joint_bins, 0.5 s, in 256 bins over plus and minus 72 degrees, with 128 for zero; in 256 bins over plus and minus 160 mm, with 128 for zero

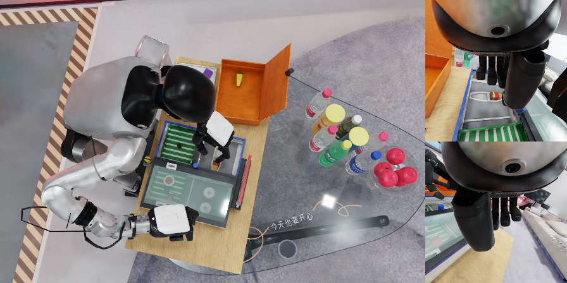R joints 36 -39 -50 -29 -67 -23 -29, 145 -282 298, 20 -16 -97, 85 52 9, 34, tips 6 89 208, -10 172 200, -14 78 131, -32 79 122, -52 87 115. L joints -36 28 -45 -42 62 47 -21, 187 -36 267, -26 -69 -68, -93 37 -2, 33, tips -57 -94 195, -71 -173 185, -50 -79 119, -66 -79 108, -83 -83 96. Camera 234 -315 1457, -4 27 -96, 99 16 0

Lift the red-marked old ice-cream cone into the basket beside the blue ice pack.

128 128 128 128 128 128 128 99 128 128 128 128 128 128 128 128 128 128 128 128 128 128 128 128 126 126 129 131 131 127 100 128 128 128 128 128 128 128 128 128 128 128 128 128 128 128
